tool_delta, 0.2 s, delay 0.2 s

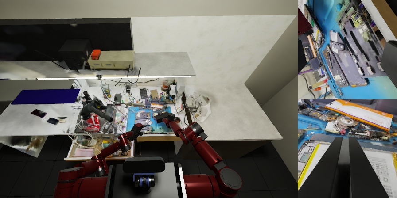R 96 1146 749, -28 52 80, 94 0 33, 0. L -75 1090 535, 48 69 54, -46 72 -52, 78. Camera 1186, -1 77 64, 100 1 0

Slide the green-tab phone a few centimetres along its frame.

R497501496500500500500 L500500500500500500501
